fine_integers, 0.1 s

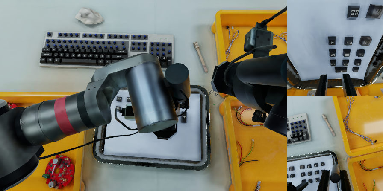R 301 -199 182, 39 -4 -92, -22 -97 -5, 14. L 228 -65 68, -2 -26 -97, 100 -9 0, 22. Camera 139 4 604, 29 1 -96, 0 -100 -1
30127,-19918,18245,-30498,3641,-6355,1370,22823,-6518,6795,21769,19942,-2842,2231

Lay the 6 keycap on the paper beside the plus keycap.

27775,-16206,17681,-29712,7184,-4859,0,23716,-1492,7802,21773,19969,-2808,2148
